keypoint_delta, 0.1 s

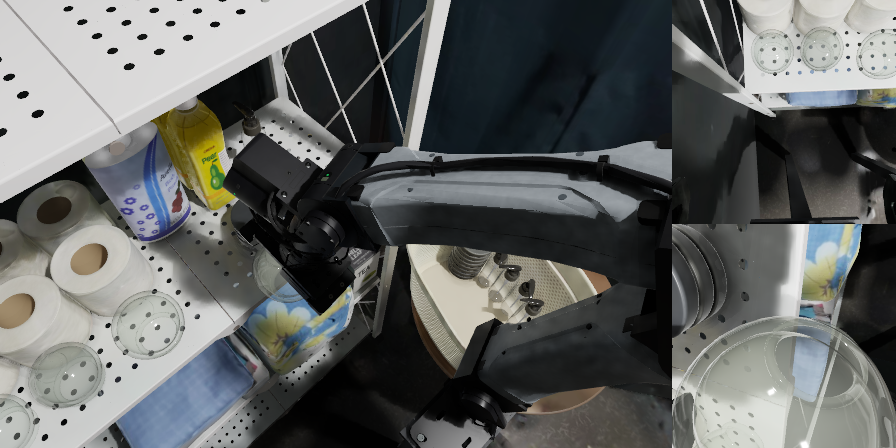R -65 517 260, -30 93 20, 70 36 -62, 91. L -287 289 -45, -30 88 36, 75 -2 66, 98. Camera 599, 0 85 53, 100 0 0

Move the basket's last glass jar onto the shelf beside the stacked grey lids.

R431486511491488501478498513 L500500500
